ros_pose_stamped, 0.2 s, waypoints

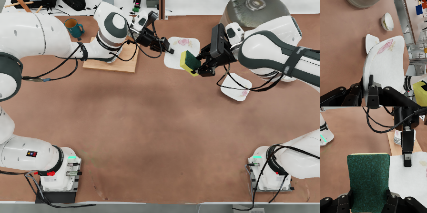R 343 -125 363, 11 69 -71, 99 -16 -1, 54. L 467 -34 293, -14 -82 -56, -35 -48 80, 10. Camera -92 7 1032, 36 1 -93, 0 -100 -1
right_pose: {position: {x: 0.3433, y: -0.1251, z: 0.3630}, orientation: {x: -0.705, y: -0.599, z: -0.288, w: 0.248}}
right_gripper: {position: 0.0537}
left_pose: {position: {x: 0.4668, y: -0.0344, z: 0.2934}, orientation: {x: 0.861, y: -0.192, z: 0.025, w: 0.471}}
left_gripper: {position: 0.0102}

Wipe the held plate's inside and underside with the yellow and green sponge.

right_pose: {position: {x: 0.3547, y: -0.1020, z: 0.3538}, orientation: {x: -0.705, y: -0.598, z: -0.289, w: 0.247}}
right_gripper: {position: 0.0132}
left_pose: {position: {x: 0.4666, y: -0.0343, z: 0.2935}, orientation: {x: 0.861, y: -0.192, z: 0.024, w: 0.471}}
left_gripper: {position: 0.0000}
